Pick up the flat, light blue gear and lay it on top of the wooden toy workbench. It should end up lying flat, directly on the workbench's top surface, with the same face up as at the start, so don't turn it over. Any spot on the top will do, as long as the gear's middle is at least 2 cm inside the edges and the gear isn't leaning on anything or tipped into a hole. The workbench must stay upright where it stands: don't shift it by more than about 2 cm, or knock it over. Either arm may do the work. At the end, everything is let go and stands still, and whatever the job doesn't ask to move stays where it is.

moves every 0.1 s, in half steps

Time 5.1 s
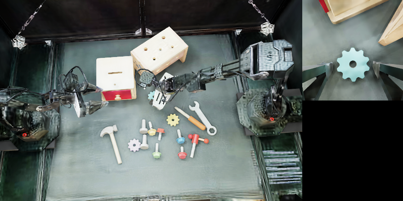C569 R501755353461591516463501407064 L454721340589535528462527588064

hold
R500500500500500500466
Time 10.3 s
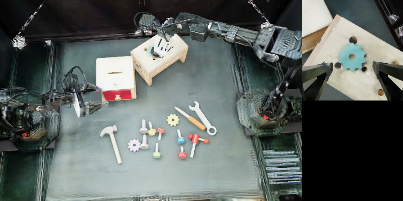C569 R503716389463592515463501407062 L454721340589535528462527588064

R569420463
R569444461
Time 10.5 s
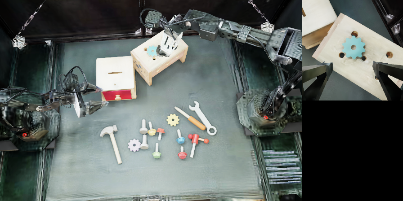C569 R509710386462591516463501407062 L454721340589535528462527588064

R563460467
R538478481
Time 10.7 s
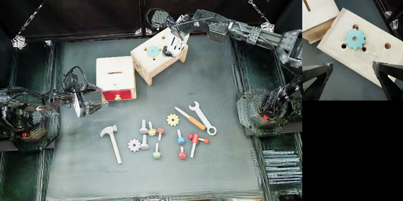C569 R513707384462591516464501407062 L454721340589535528462527588064

R519490491
R508498497
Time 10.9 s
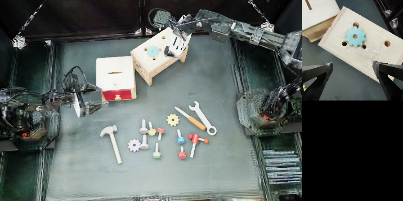C569 R514706383462591516464501407062 L454721340589535528462527588064

R506498498
R506496498
R506496498
R504496498
R506496498
R506496498
R506498498
R504496500
R504496498
R504496500
R504498500
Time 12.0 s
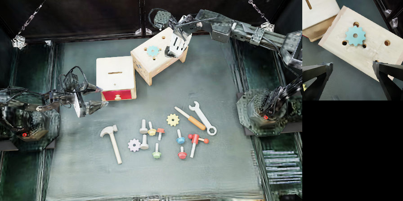C569 R515706383462591516464501407062 L454721340589535528462527588064

R504498500
hold
R504498498
R504498500
hold
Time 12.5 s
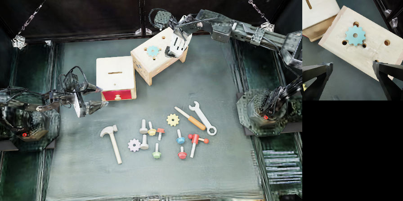C569 R515706383462591516464501407063 L454721340589535528462527588064

hold
hold
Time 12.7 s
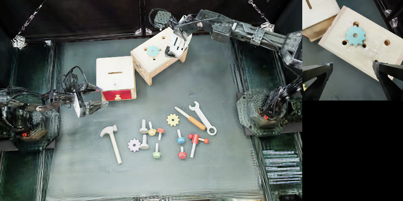C569 R515706383462591516464501407063 L454721340589535528462527588064

hold
hold
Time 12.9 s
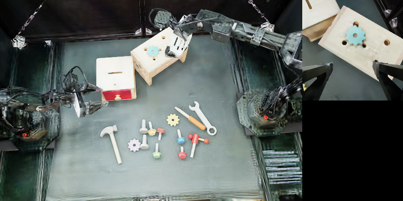C569 R515706383462591516464501407063 L454721340589535528462527588064

hold
hold
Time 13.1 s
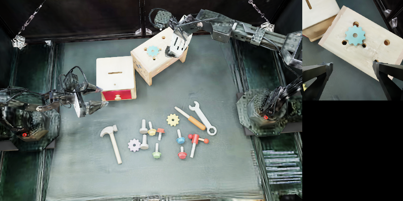C569 R515706383462591516463501407063 L454721340589535528462527588064

hold
hold
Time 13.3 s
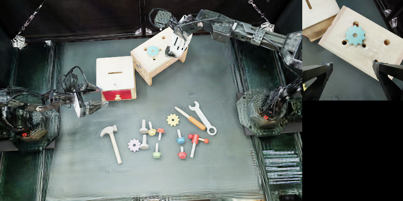C569 R515706383462591516463501407063 L454721340589535528462527588064

hold
hold
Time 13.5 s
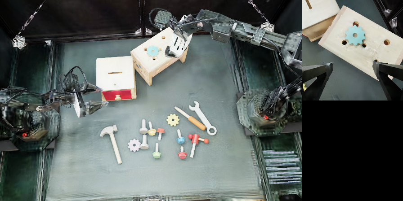C569 R515706383462591516463501407063 L454721340589535528462527588064

done
